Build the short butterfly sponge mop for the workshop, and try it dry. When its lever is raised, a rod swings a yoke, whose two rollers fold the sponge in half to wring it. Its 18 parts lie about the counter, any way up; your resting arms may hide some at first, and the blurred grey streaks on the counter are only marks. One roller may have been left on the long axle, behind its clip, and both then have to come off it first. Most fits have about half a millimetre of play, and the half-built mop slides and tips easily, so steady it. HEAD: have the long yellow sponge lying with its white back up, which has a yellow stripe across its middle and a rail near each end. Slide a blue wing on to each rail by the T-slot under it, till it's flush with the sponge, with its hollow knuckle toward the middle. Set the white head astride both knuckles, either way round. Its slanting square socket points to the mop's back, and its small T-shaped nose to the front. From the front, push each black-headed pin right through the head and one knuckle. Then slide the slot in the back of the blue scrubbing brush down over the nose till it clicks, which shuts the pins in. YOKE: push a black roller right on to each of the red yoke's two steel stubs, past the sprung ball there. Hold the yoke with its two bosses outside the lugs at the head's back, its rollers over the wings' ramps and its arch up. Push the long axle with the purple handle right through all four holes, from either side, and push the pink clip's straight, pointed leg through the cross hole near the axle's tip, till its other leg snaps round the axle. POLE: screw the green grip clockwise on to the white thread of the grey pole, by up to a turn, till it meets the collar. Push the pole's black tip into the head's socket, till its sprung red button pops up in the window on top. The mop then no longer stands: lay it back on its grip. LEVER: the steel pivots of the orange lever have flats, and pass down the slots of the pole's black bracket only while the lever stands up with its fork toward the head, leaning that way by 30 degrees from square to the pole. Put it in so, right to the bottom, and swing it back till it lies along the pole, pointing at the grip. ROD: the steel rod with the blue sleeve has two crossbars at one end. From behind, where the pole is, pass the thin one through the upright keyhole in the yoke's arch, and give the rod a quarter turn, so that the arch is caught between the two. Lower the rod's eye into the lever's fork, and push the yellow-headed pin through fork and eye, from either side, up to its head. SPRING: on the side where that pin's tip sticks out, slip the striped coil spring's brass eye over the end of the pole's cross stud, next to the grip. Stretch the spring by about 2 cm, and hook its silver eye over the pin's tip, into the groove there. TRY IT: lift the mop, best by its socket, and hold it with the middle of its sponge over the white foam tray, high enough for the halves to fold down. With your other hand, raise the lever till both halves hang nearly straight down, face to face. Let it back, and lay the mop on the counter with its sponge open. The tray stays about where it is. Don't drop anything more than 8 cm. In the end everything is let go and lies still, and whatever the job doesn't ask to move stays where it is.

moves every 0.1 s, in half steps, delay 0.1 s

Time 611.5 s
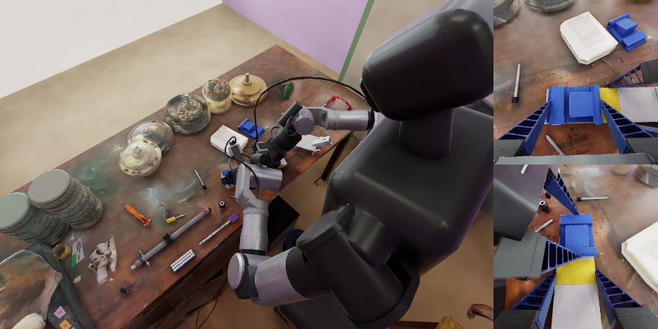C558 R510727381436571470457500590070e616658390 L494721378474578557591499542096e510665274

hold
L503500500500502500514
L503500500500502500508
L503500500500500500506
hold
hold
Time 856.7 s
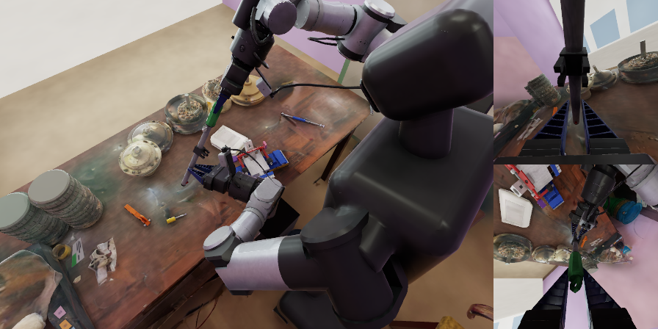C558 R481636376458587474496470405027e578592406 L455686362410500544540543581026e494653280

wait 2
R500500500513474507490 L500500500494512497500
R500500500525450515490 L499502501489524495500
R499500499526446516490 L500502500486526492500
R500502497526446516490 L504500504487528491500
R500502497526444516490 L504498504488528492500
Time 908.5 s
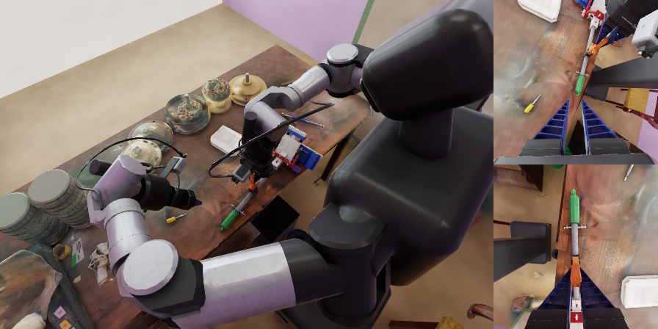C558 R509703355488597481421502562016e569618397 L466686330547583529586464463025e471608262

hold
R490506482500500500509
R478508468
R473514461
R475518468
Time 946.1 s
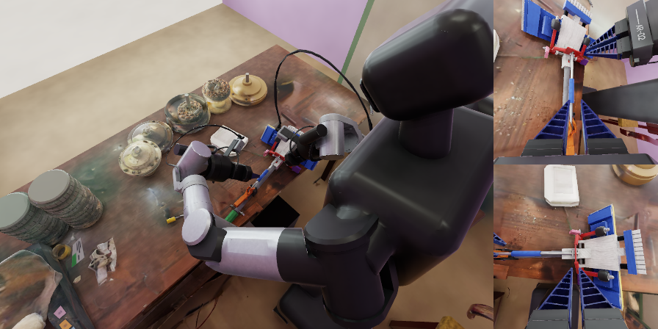C558 R542707385466586538561490578014e621668368 L514706366572564528567448447023e485640290

L493486499
L494486500e504506498
L499492501e506508500
Re499498510 L503496503
Re499498510
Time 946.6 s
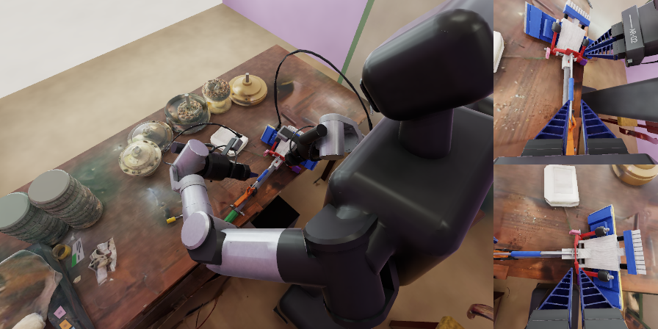C558 R542707385466586538561490578014e621668368 L513704365572564528567448447023e485641289

hold
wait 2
Le500500503
L500498503499498499500e500500503
L497498503497496500500e501500501
L497498503494494500500e501500501
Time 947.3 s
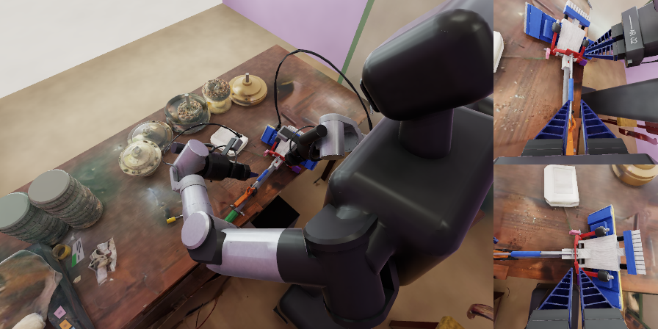C558 R542707385466586538561489578014e620668369 L513704366572563529567448448023e485641289

L497500503493494499500e501500501
L494500503493492499500e501500501
L490498505490488499500e500500500
L490498505490486499500e501502499
L490500505489486498500e501502499
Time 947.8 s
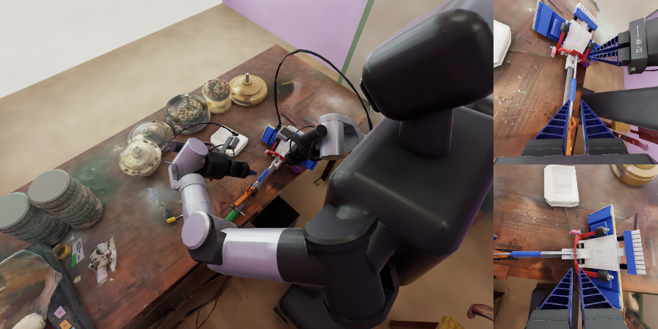C558 R542707385466586538561489578014e620668369 L511704367570565530571444458023e486641289

L490498505487484496500e501502501
L489498506486482498500e501502501
L488498507486480498500e501502499
L488498507484480496500e501502501
L485498508483478498500e501502501
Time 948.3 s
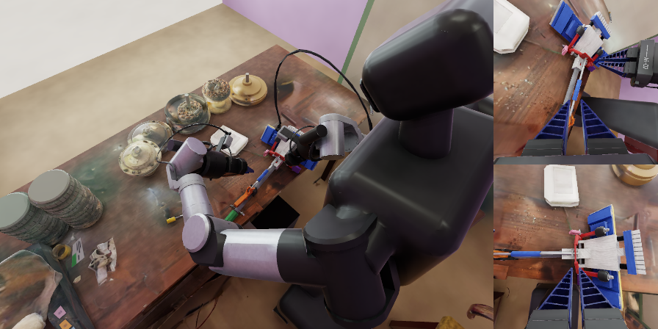C558 R542707385466586538561489578014e620668369 L508704368566567533575437478023e486641289

L482498508481476496500e503502500
L482498508483474495500e503504500
L480500506480472495500e501504499
L480498506480470495500e501504499
L479496508479468494500e503504500
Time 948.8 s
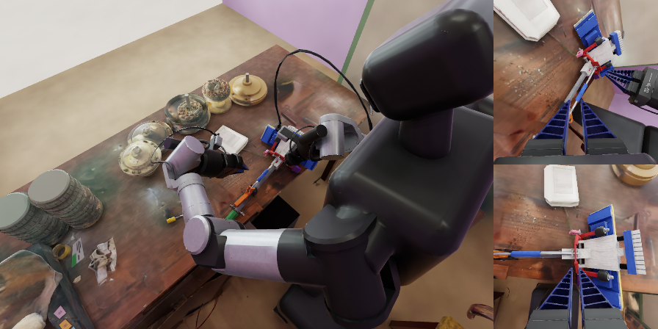C558 R542707385466586538561489578014e620668369 L503703370561571536574433508023e486642289

L476498508480468492500e503504500
L475498509480466492500e503504500
L472498507477462492500e501504499
L473498505478462491500e503504497
L473498505478462491500e503504497
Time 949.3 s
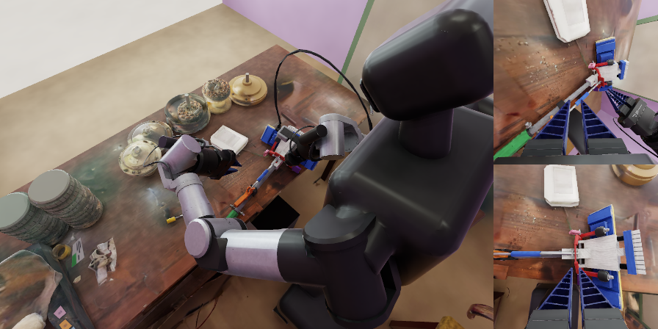C558 R542707385466586538561489578014e620668369 L496703372553575540560433545023e487643289

L470498505478460491500e503504500
L469498507478458491500e503504500
L469498504478456488500e503504500
L468498502478456488500e503504500
L466498501478456488500e503504500
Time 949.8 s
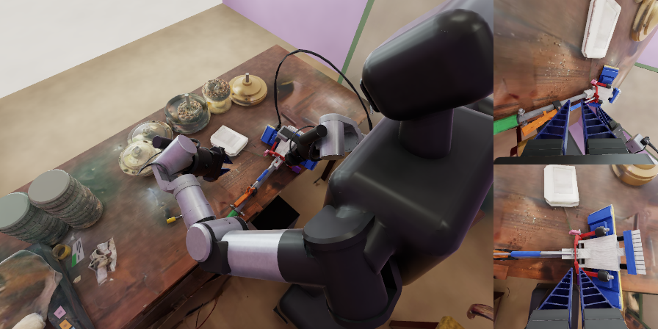C558 R542707385466586538561489578014e620668369 L488703373544579543529442576023e488644289

L466498501480454487500e504504498
L463500498480452487500e503506497
L463502496478450485500e503506497
L463500496481450485500e503506497
L462500494481450485500e503506497
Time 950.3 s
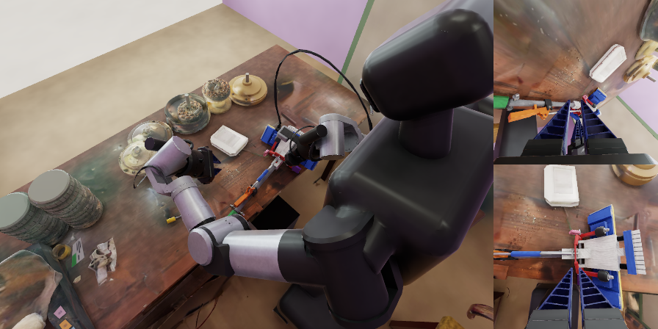C558 R542707385466586538561489578014e620668369 L478703372535583544483459590023e488645289

L462500491480448484500e504504498
L462500491481446482500e504506498
L461504489484446482500e504506496
L461504489484446482500e504506496
L461504486484446482500e504504498
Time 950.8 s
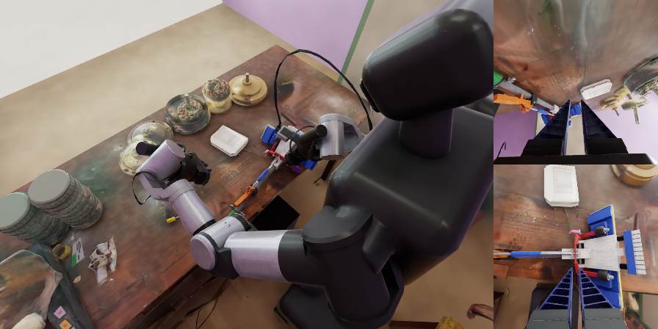C558 R542707385466586538561489578014e620668369 L468704370526586545436481574023e489646288

L461502483484446482500e504504498
L461504480484446482500e503506497
L463504481487446482500e503506497
L465506478487444482500e504506496
L465508476485444481500e504506496
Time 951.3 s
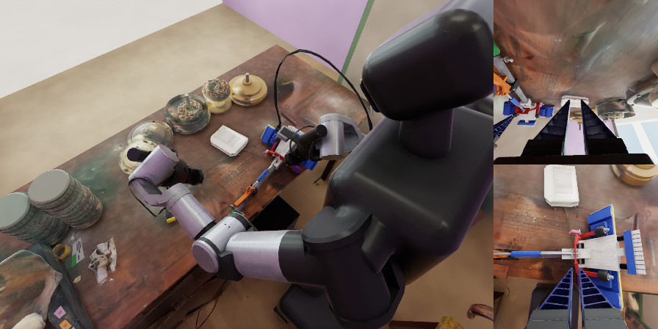C558 R542707385466586538561489578014e620668369 L457705365518589543406503533023e490647288

L465506476488446481500e504504498
L467506474490446482500e506506497
L469508471490446482500e504508496
L472510471490446482500e504506496
L471510470490446482500e503504497
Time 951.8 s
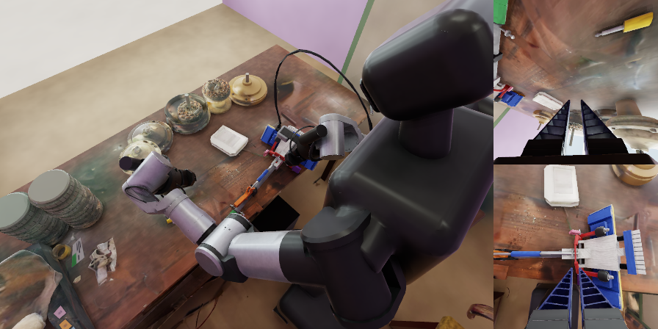C558 R542707385466586538561489578014e620668369 L449707358512591540404522480023e491649287

L474508470491448480500e504504498
L475510468492448482500e504504498
L478510468491448483500e506506497
L479510467491450483500e504506496
L479510470492452485500e503504497
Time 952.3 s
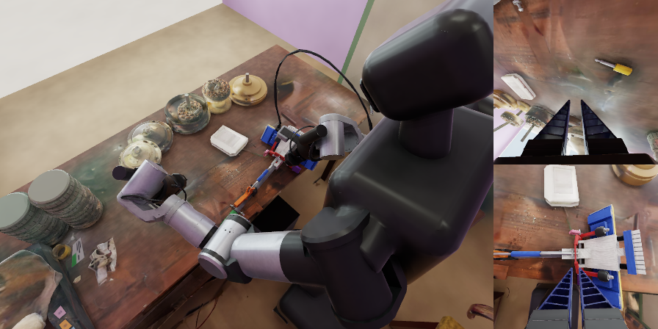C558 R542707385466586538561489578014e620668369 L442710350509592537430532436023e492650286

L481512468494452486500e504506496
L485512467495454485500e506506497
L485510467494456486500e503504497
L485510469494458486500e501502499
L488510469494460486500e503504497
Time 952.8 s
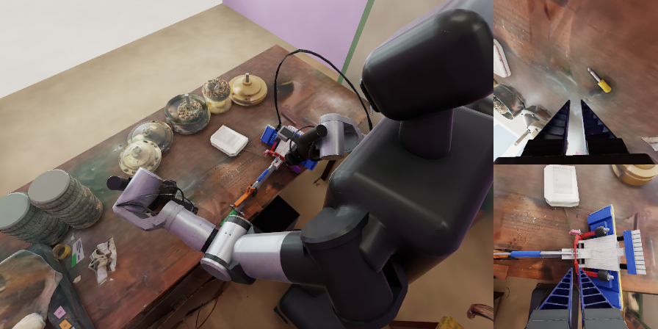C558 R542707385466586538561489578014e620668369 L437712342506594535469535411023e493651286

L489510471495460487500e504504498
L492510473495462490500e506506497
L493510472495464490500e506506497
L492508473495468490500e501502499
L492506476497470492500e501502499
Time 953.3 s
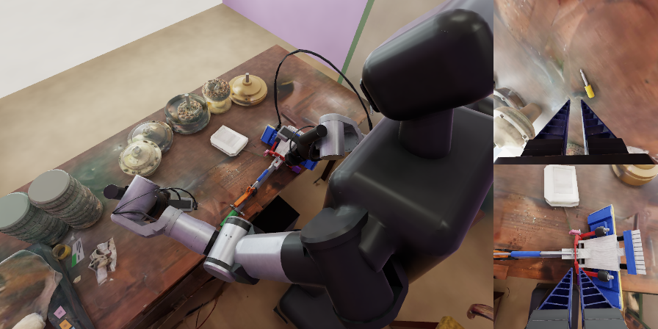C558 R542707385466586538561489578014e620668369 L435715334504595532505532405023e494652285

L496508477497472492500e501502499
L497508480497474492500e501502499
L495506482498476493500e501502499
L497506483497480494500e501502499
L498504484497482494500e501502499
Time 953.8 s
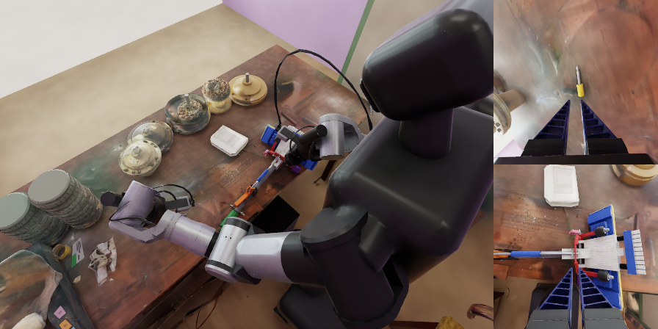C558 R542707385466586538561489578014e620668369 L433717329503595531530528409023e494653285

L498504487498486496500e501502499
L498504490500490497500e501502499
L501504493499492499500e503502500
L500502494499494499500e500500500
Le500498500
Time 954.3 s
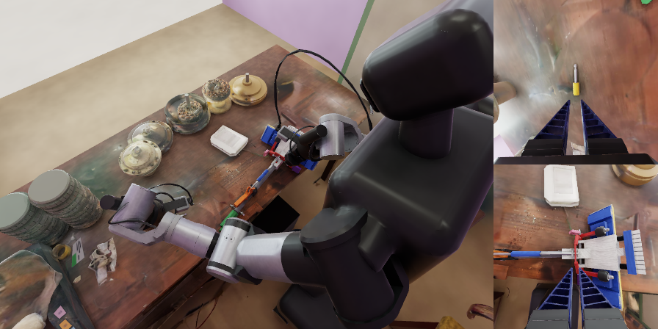C558 R542707385466586538561489578014e620668369 L433718327503595530540526412023e495653284

hold
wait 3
L499504501500498500505
L500510503500498500505
L500514506
L502516507
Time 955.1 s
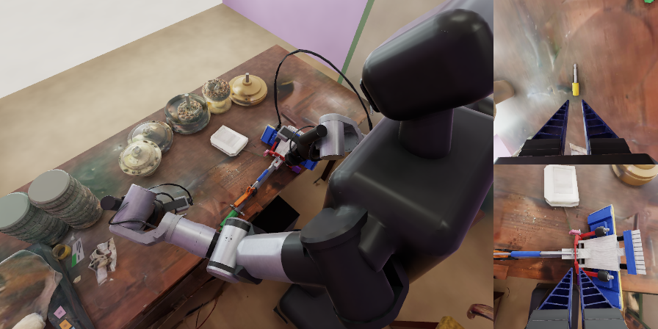C558 R542707385466586538561489578014e620668369 L433719327503595530542526413027e495653285

L503514506
L503514506
L500516506500498500500
L502516507
L503514506
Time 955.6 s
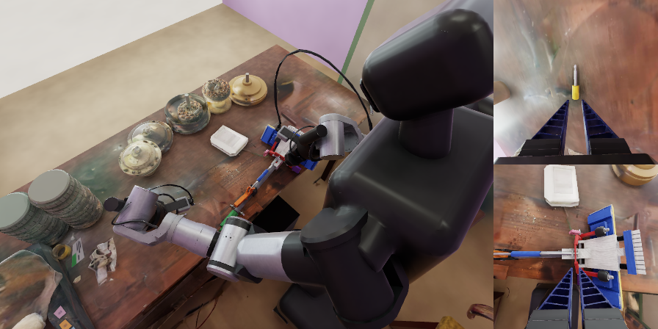C558 R542707385466586538561489578014e620668369 L433723328502595530543526413027e495653285

L503514506
L502514507
L502514507
L503514506
L502510504499502501496
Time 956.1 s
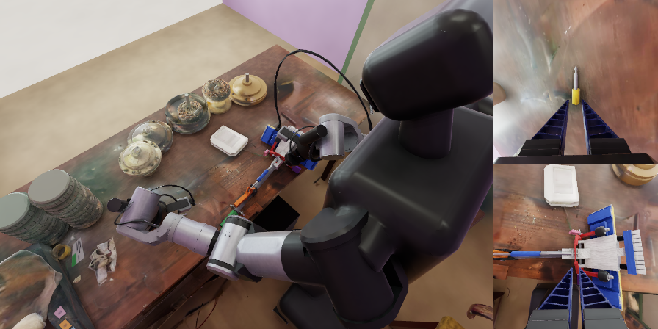C558 R542707385466586538561489578014e620668369 L433726329502595530543526414027e495653286

L500508503
L501506501500500500493
L501506501500500500495
L501504501500500500478
L501504501500502500480
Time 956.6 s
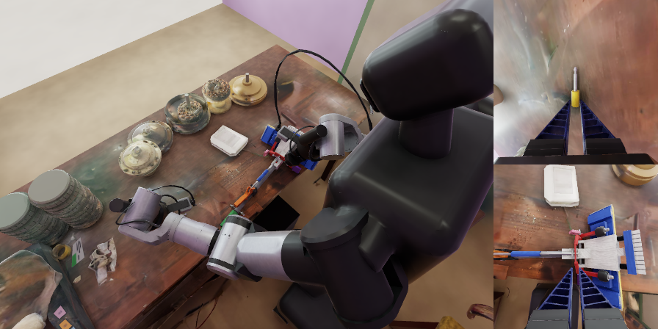C558 R542707385466586538561489578014e621668369 L433728329502595530543526414017e495653286

L501502501500502500487
L501502501500500500487
L500500500500500500487
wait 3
R493500496500484500500 L503478503
R487498491499468499500 L506454503501504499490
R483494492497464500500 L519452518506518500490
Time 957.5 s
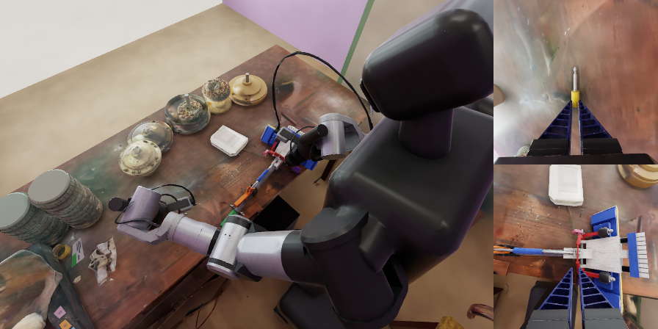C558 R541707384464587535554489583014e621667371 L434725329503595530543526413014e495653286

R480494492497464500500 L533460529510530498490
R480494492497464500500 L545472537510534495490
R480492492497464500500 L548476542510534495490
R480492495497464500506 L553480549511534497490
R479494494497464500506e497474550 L553484549510532498490e500500500
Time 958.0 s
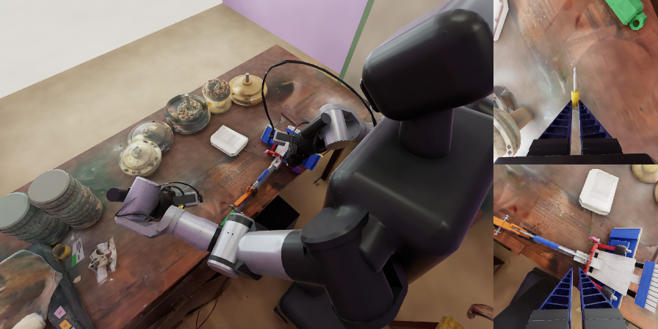C558 R536706381455588517522492597015e623664379 L444716338515592535519532407014e496653287

R486496498500480500500e496478540 L532492530504520498490e494498492
R486496498500480500500 L530498523503520497490
R481496488497470500500 L547496538507528496490
R487494499500480500500 L539496534507522498490
R486496498500480500505 L539498531507520498490
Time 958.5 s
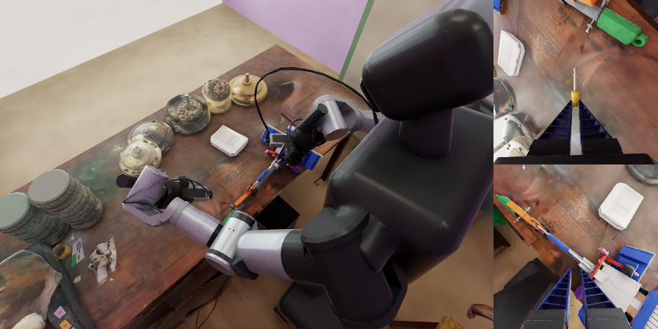C558 R532705379453588504497494600019e622659388 L455714347526589537499538408014e495652289

R481496491497470500505 L549498538508528497490e496494504
R484496496497478500500e488480527 L544498533506522497490e492492500
R484496496499478499500e487480526 L539502526504522498490
R483498489499470499500 L552502535507528496490
R484498493499480501500 L542502531506522497490
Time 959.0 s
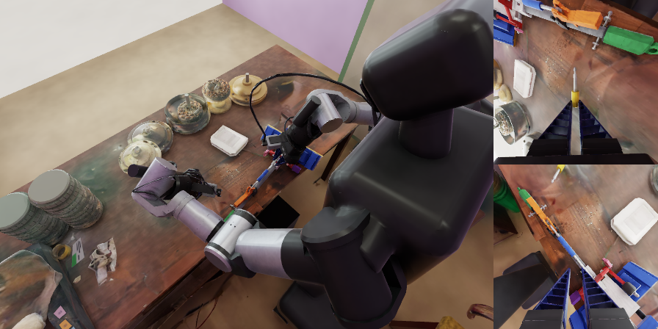C558 R529704376455589491473497596024e619655393 L466714356536586536481545413014e495651290

R486500495497478500500 L543502527506522497490
R481500488496468499500 L556502531508528497490e496492510
R484500496500480500500 L545500525506520497490e493492502
R486502495500480500500 L539504514504522498490
R484504488497472500500 L549500518507526498490
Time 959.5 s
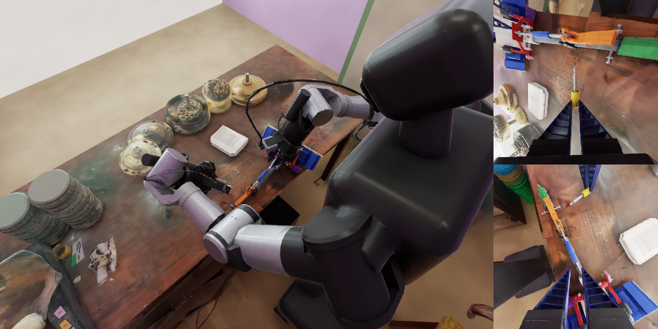C558 R525705374458588479453498588024e614652397 L478714363546583533465551421014e495650294

R483502492497478500500 L544500517506520497490
R488502492499482499500 L536500512506518497490
R490502490499482499500 L534498507504518498490e494494500
R490502493499486499500 L533498506503516497490e493494496
R491504495497488500500 L521502501503512500490
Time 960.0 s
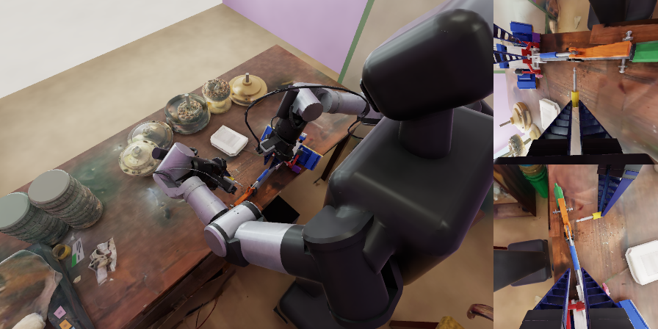C558 R522705372464588470437500577024e609650398 L489713366554580528453556432014e496649296

R493502493499490501500 L517500502503510500490
R494502495500494500500 L514500502503508500490
R491502492499488499500 L509500503
R491504492497482500500 L504500501
R490506493497482500500 L504500501e487492491
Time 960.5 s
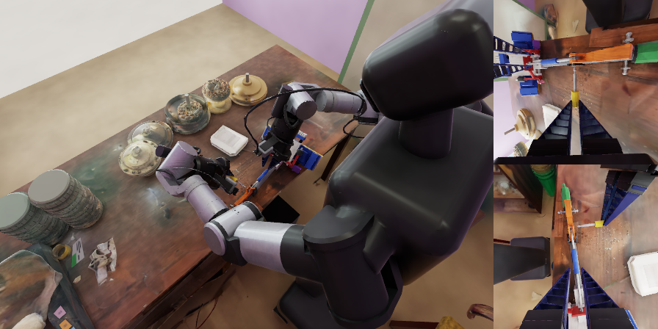C558 R520706370468588465428501570024e605649399 L491713366555579526449557436014e495649296

R490506490499484499500 L504500501e485492489
R493504493500490500500 L497504494
R497502497
hold
hold
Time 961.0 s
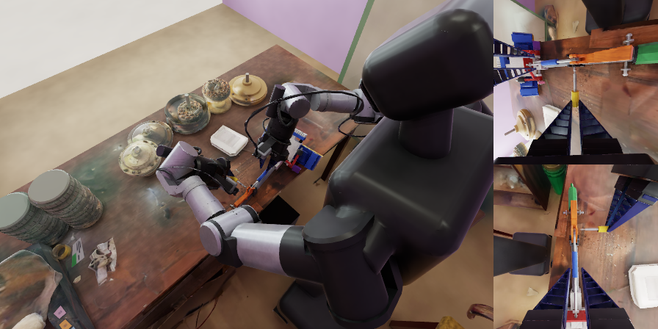C558 R519707370471588462422502563024e602648398 L492713366555579526449557436014e494648295

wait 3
R494514489
R491526480
R494528480
R498518490
R497516494
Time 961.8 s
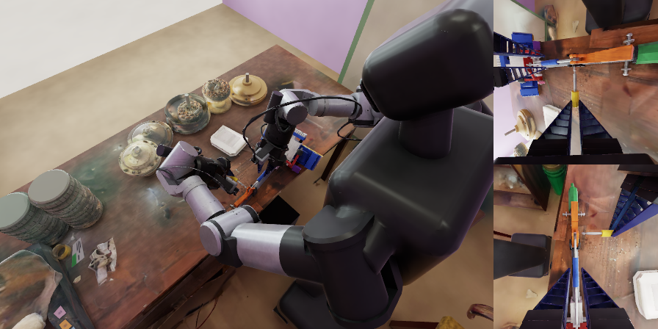C558 R517711366471588462422502563024e601650396 L492713366555579526449557436014e494648295

R496518493
R498516493
R498514496
R497514494
R498510496
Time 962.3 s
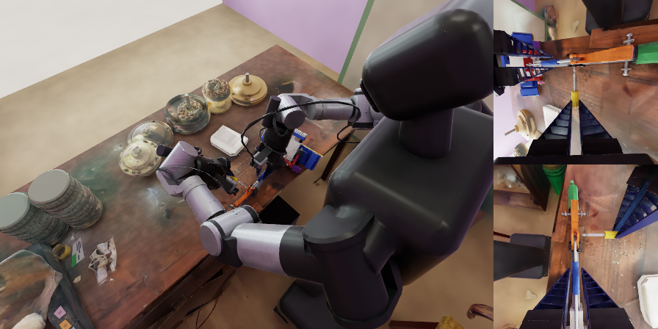C558 R516714365471588462422502563024e600651395 L492713366555579526449557436014e494648295

R500510497
R498512496
R500508494
R501504499499500499477
R501502501499500499477
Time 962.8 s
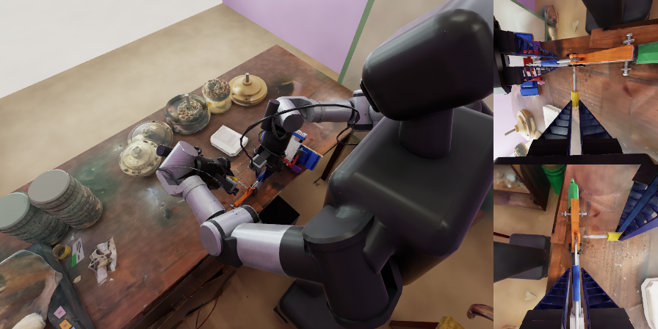C558 R516716364471588462422502562018e599652394 L492713366555579526449557436014e494648295

R500500500500502500489
R500500500500502500490
R500500500500500500490
hold
hold
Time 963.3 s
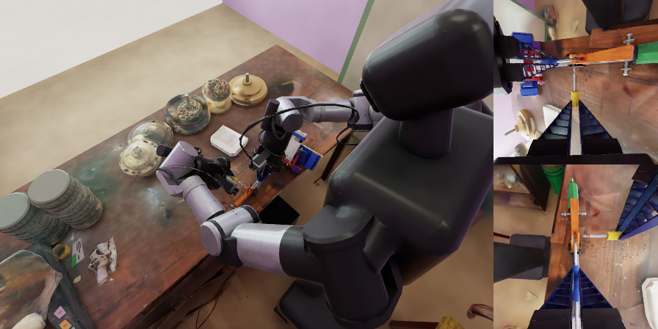C558 R516716364471588462422502563011e599652394 L492713366555579526449557436014e494648295

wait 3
R499498499499500501490 L503502500499500499490
R498494496496500504490 L504504498
R498492496494500503490 L506504497497500497490
R499492499494500503490 L506506497496498496490
R499496501 L504504498
L504502498
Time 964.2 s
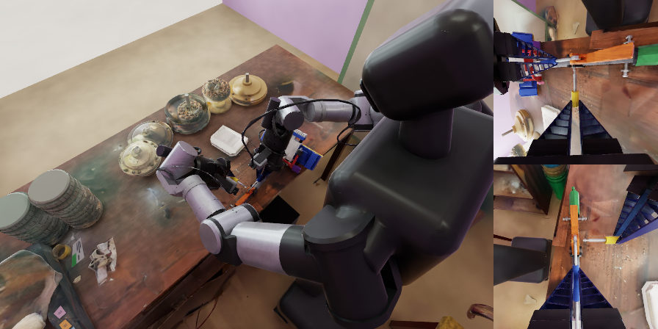C558 R515715363469585458422503562011e600652394 L492714366556579525450557434014e494647296

hold
hold
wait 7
R501500501
R503500503
hold
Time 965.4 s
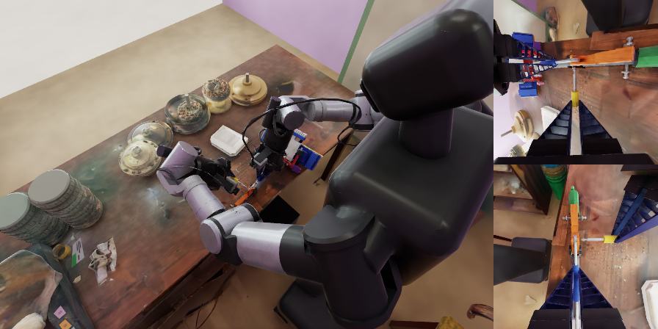C558 R515715363469585458422503563011e600652394 L493714366557579525450557434014e494647296

R503500503
hold
hold
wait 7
L501498499
L506498497
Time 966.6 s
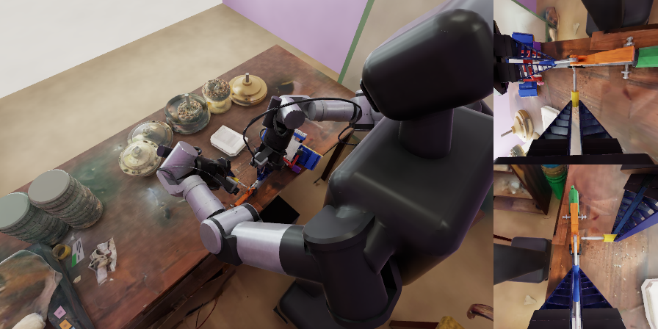C558 R516715364469585458422502563011e601652394 L493714366557579525450556434014e494647296

L507498496
L507500493
L507500493
L507500493e491502480
L507498493e489500479
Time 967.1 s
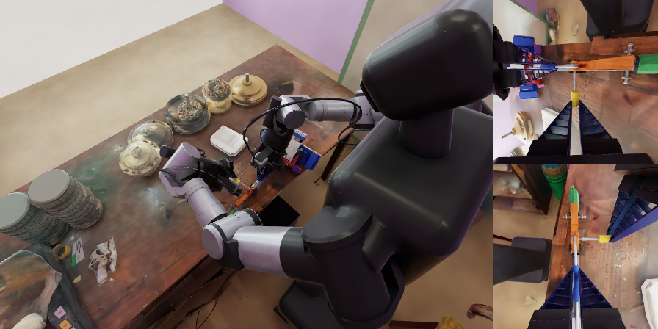C558 R516715364469585458422502563011e601652394 L495714364557578525451557434014e495650293

L507502490
L507500493
L507500493
L508500491
L511500488
